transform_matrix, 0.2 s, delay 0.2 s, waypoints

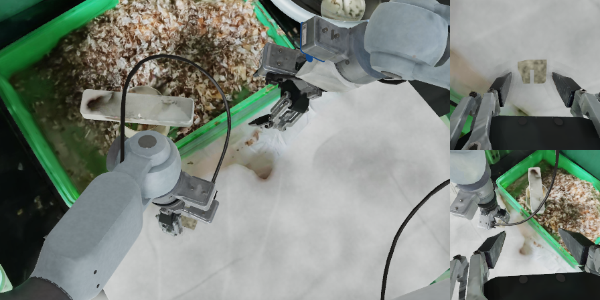R 453 -102 285, 24 53 -82, 91 -42 0, 81. L 374 51 10, -9 -11 -99, -76 65 -1, 63. Camera 115 65 1218, 28 -10 -95, -33 -94 0
right matrix: 0.342 0.908 0.242 0.453 0.740 -0.419 0.526 -0.102 0.579 -0.001 -0.816 0.285; gripper: 0.081
left matrix: -0.645 -0.759 -0.090 0.374 -0.751 0.651 -0.112 0.051 0.144 -0.005 -0.990 0.010; gripper: 0.063

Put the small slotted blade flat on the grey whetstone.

right matrix: 0.348 0.906 0.239 0.453 0.745 -0.422 0.517 -0.102 0.569 -0.002 -0.822 0.285; gripper: 0.082
left matrix: -0.646 -0.758 -0.089 0.373 -0.750 0.652 -0.112 0.051 0.143 -0.005 -0.990 0.009; gripper: 0.023
